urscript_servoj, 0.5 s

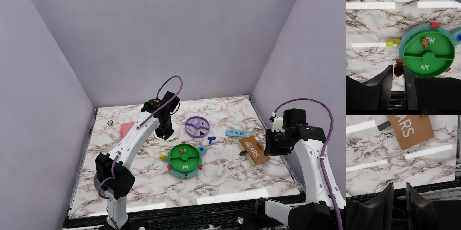R joints -20 67 70 -68 -4 -9, 220 -372 204, 41 -7 -91, -18 -98 0, 20. L joints -35 112 118 -76 -12 -35, 349 83 217, 40 -2 -92, 3 -100 3, 16. Camera -100 73 882, 65 -4 -76, -9 -100 -2
servoj([-0.3516, 1.1700, 1.2197, -1.1859, -0.0671, -0.1504]) # right
rq_move(206) # right
servoj([-0.6157, 1.9478, 2.0596, -1.3266, -0.2078, -0.6127]) # left
rq_move(216) # left

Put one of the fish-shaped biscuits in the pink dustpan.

rq_move(205) # right
servoj([-0.2332, 2.2612, 2.4333, -1.3913, -0.0503, -0.1798]) # left
rq_move(255) # left
